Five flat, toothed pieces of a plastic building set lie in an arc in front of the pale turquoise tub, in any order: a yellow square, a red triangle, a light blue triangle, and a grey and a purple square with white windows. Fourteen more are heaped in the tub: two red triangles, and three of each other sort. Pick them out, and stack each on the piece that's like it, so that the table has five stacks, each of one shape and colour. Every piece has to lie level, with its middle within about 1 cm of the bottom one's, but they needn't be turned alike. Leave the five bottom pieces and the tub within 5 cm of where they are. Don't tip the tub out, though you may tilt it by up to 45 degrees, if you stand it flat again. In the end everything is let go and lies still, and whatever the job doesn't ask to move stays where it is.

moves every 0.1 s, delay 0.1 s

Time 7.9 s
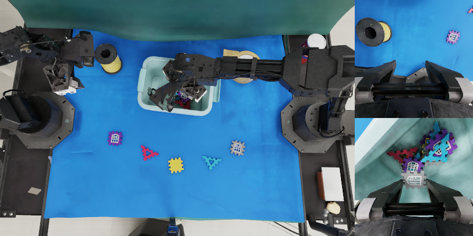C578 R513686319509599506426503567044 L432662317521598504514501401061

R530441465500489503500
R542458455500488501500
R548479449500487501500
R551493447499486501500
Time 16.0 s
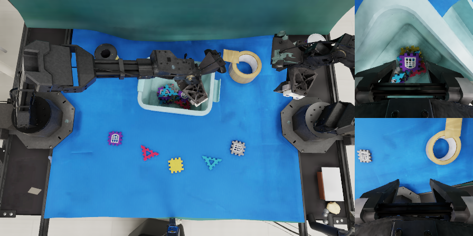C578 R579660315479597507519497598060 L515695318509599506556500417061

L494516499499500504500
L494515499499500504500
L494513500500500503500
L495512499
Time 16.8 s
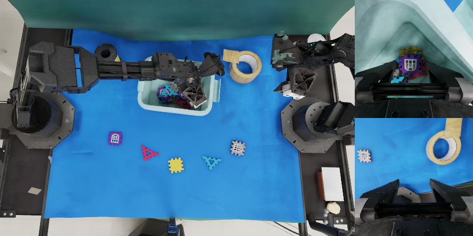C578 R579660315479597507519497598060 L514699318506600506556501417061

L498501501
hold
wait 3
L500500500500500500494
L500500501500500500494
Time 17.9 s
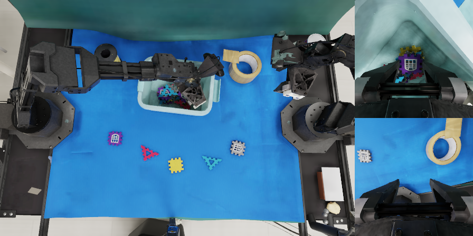C578 R579660315479597507519497598060 L514699317505600506556502417045

L500500500500500500488
L501499500500500499494
L501500500500500500494
L501499500500500500494
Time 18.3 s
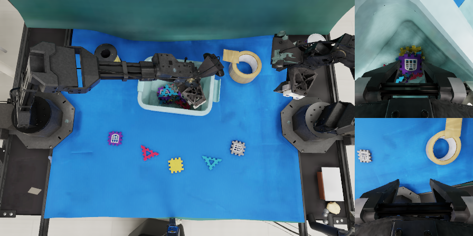C578 R579660315479597507519497598060 L514699317505600506556502417044

L500500500500500500504
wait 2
L501489500
L501477500
L498455499500503499500
L499432498501506498500
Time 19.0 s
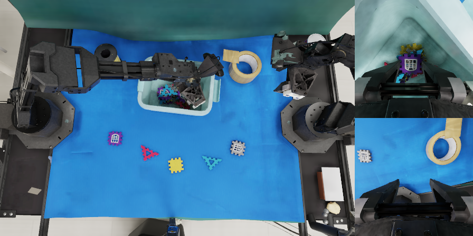C578 R579660315479597507519497598060 L512697317502600505556503417044

L489423492501508497500
L479426485501510497500
L464441474500513497500
L451457468500514499500
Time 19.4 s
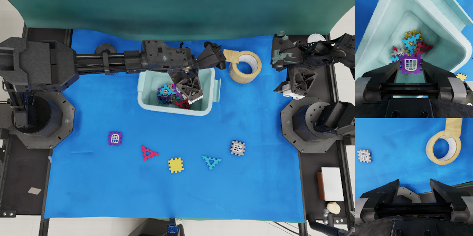C578 R579660315479597507519497598060 L507675314505600505547502412044

L444476463500515500500
L441488463500515500500
L440500462500516500500
L440508463500516501500
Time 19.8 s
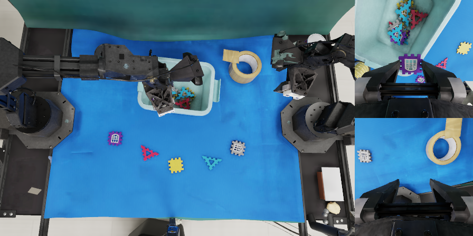C578 R579660315479597507519497598060 L488667303506600504531502405044

L441515464500516501500
L441522464500516501500
L443528465499516501500
L444532466500516501500
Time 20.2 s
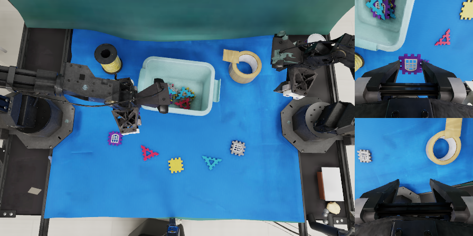C578 R579660315479597507519497598060 L468671290506600503512502401044

L447538468500514501500
L449543470500512501500
L460543477500509501500
L469541484500507502500
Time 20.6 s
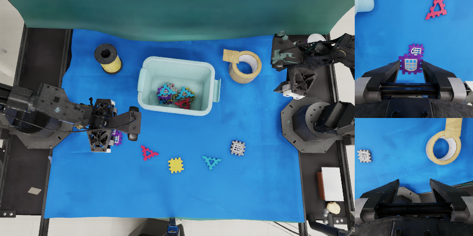C578 R579660315479597507519497598060 L451683279507600501495502400044

L481532492500504502500
L488525497
L493516499
L494511500
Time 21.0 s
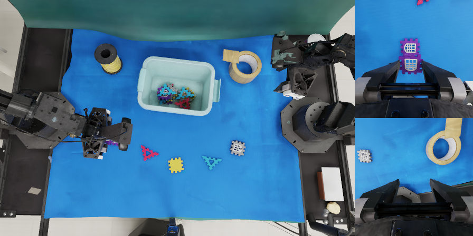C578 R579660315479597507519497598060 L445691276508600500489501401044

L495507500
L495507501
L495507501
L495506501
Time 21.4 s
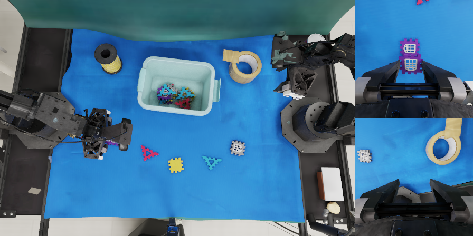C578 R579660315479597507519497598060 L445692276508600500489501401044

L496505500
L498503500
hold
hold
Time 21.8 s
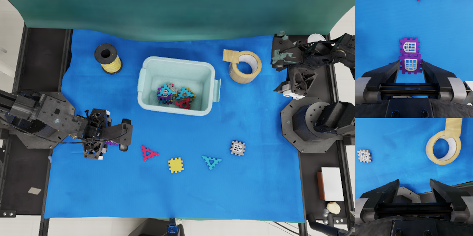C578 R579660315479597507519497598060 L444693276506600501490502401044

hold
L507503501
L515505502
L519510501500499499500
L522513501500499497500
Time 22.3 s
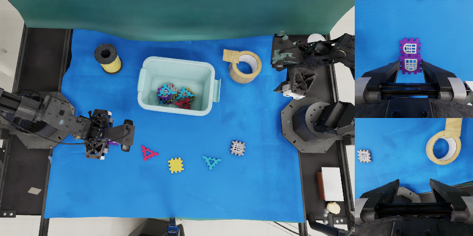C578 R579660315479597507519497598060 L445696276504600502490502401044

L517515501499499497500
L512514501
L508509501
L506506501
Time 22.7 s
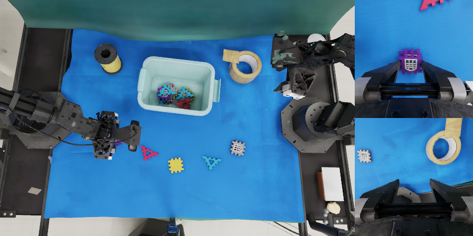C578 R579660315479597507519497598060 L449701276506600501491502400044

L504503502
L502501502
L502499502
L501499501
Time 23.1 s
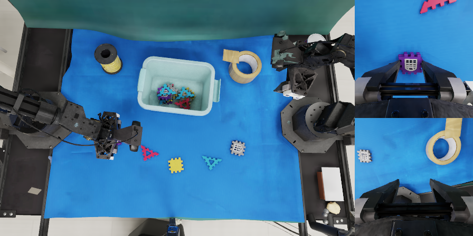C578 R579660315479597507519497598060 L450703276506600501491501400044

L502499502
L501499502
L502499501
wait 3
R488500501501497500500 L501499500500500500517
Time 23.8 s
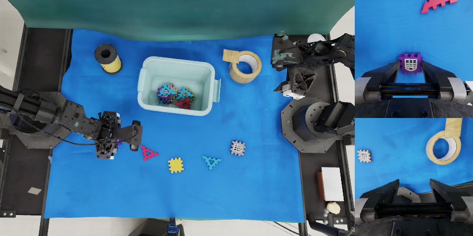C578 R579660315479597507519497598060 L450703276506600501491501400044

R477501501501495499500 L501499500500500500517
R455502502501487498500 L501498500501500500512
R439503503501481498500 L501497500
R430505503501475499500 L500488502
